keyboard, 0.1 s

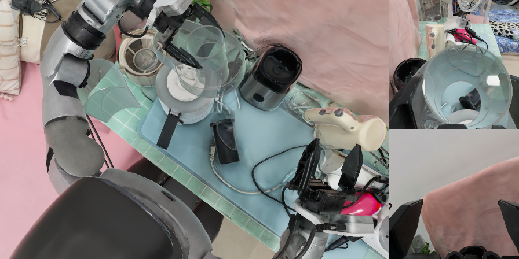R 215 419 50, 21 -39 90, 94 35 -6, 76. L 25 460 234, 79 32 -53, -55 -1 -83, 67. Camera 765, 0 98 19, 100 0 0

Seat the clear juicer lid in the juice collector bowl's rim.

L> a10 f5 w8 q2 j1 x17
